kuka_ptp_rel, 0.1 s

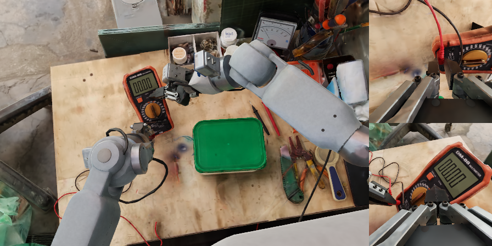R joints -29 66 -20 72 11 -19 -48, 516 67 98, 17 75 -64, 98 -21 0, 0. L joints 63 -68 -4 -106 -120 -23 -64, 427 82 61, 41 -25 -88, 90 -2 43, 10. Camera 98 63 1075, 32 -6 -94, -19 -98 0

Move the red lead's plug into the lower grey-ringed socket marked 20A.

L: PTP_REL {A1 -0.12, A2 -0.16, A3 0.01, A4 0.50, A5 -0.02, A6 0.19, A7 0.28}
L: GRIP(0.0)
